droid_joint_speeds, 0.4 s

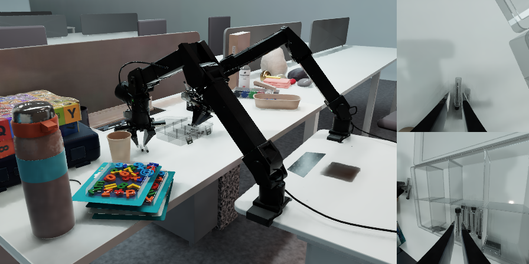R joints 33 129 101 -32 -11 42, 440 28 47, 28 45 -85, -4 -88 -48, 8. L joints -4 134 111 -52 7 27, 509 240 19, 23 -14 -96, -53 -85 0, 19. Camera -282 964 465, 56 -75 -36, -80 -60 0

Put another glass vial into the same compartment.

[0.00, -0.01, -0.01, 0.02, 0.00, 0.00, 0.73, -0.01, 0.01, 0.01, 0.00, -0.02, -0.01, 0.85]
